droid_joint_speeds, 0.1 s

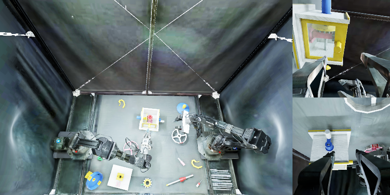R joints -37 -25 53 30 34 128, 126 -190 130, 7 56 -83, -99 10 -2, 35. L joints -17 43 -2 78 97 127, 74 -7 117, 100 -9 -5, 6 16 99, 61. Camera -230 48 1236, 46 -3 -89, 0 -100 3

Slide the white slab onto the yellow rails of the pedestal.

[0.00, 0.00, 0.00, 0.00, 0.00, 0.00, 0.42, -0.05, -0.14, 0.08, -0.24, -0.12, -0.65, 0.01]
